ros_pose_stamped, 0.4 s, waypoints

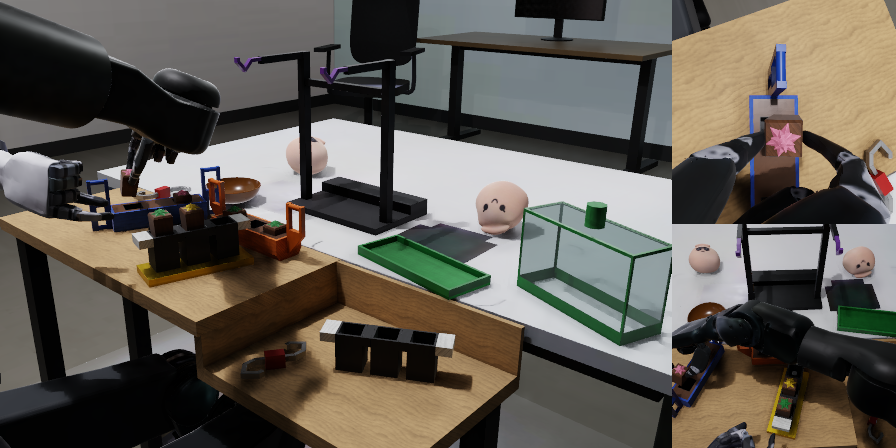R 413 242 90, -31 29 -91, 39 91 16, 26, tips -4 94 169, -4 139 184, -15 93 120, -33 96 122, -55 97 119. L 278 78 104, 89 -31 -32, -35 -94 -5, 45, tips -1 105 160, -1 172 167, 8 104 106, 27 105 107, 46 109 110. Camera -155 -801 418, 67 66 -34, 70 -72 -1
right_pose: {position: {x: 0.4133, y: 0.2422, z: 0.0900}, orientation: {x: -0.178, y: -0.960, z: -0.120, w: 0.181}}
right_gripper: {position: 0.0262}
right_thumb: {thumb_x: -0.0036, thumb_y: 0.0938, thumb_z: 0.1685}
right_index: {index_x: -0.0041, index_y: 0.1391, index_z: 0.1844}
right_middle: {middle_x: -0.0155, middle_y: 0.0928, middle_z: 0.1197}
right_ring: {ring_x: -0.0333, ring_y: 0.0956, ring_z: 0.1221}
right_little: {little_x: -0.0547, little_y: 0.0965, little_z: 0.1194}
left_pose: {position: {x: 0.2780, y: 0.0783, z: 0.1039}, orientation: {x: 0.798, y: -0.157, z: 0.576, w: 0.084}}
left_gripper: {position: 0.0448}
left_thumb: {thumb_x: -0.0010, thumb_y: 0.1052, thumb_z: 0.1598}
left_index: {index_x: -0.0009, index_y: 0.1722, index_z: 0.1669}
left_middle: {middle_x: 0.0084, middle_y: 0.1038, middle_z: 0.1062}
left_ring: {ring_x: 0.0271, ring_y: 0.1049, ring_z: 0.1069}
left_little: {little_x: 0.0457, little_y: 0.1094, little_z: 0.1096}

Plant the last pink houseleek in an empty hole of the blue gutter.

right_pose: {position: {x: 0.4143, y: 0.2424, z: 0.0799}, orientation: {x: -0.173, y: -0.960, z: -0.118, w: 0.185}}
right_gripper: {position: 0.0159}
right_thumb: {thumb_x: -0.0036, thumb_y: 0.0937, thumb_z: 0.1686}
right_index: {index_x: -0.0041, index_y: 0.1393, index_z: 0.1845}
left_pose: {position: {x: 0.2779, y: 0.0783, z: 0.1040}, orientation: {x: 0.798, y: -0.157, z: 0.575, w: 0.084}}
left_gripper: {position: 0.0496}
left_thumb: {thumb_x: -0.0009, thumb_y: 0.1060, thumb_z: 0.1596}
left_index: {index_x: -0.0009, index_y: 0.1716, index_z: 0.1670}
